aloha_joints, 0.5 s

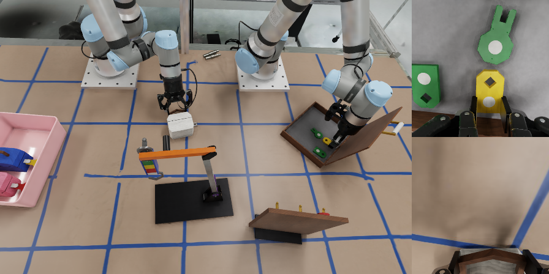R joints 127 -78 146 -180 -100 -158, 287 -44 39, 39 9 -92, -23 97 0, 71. L joints -44 -107 -128 -30 89 180, 425 617 23, 5 6 -100, -71 70 0, 29. Camera 866 12 838, -50 7 -86, 3 100 6
[-0.773, -1.859, -2.236, -0.526, 1.549, 3.134, 0.33, 2.221, -1.367, 2.545, -3.135, -1.752, -2.758, 0.80]

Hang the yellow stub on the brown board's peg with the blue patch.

[-0.829, -1.673, -2.147, -0.905, 1.431, 2.603, 0.00, 2.066, -1.404, 2.039, -2.007, -1.520, -2.881, 0.35]
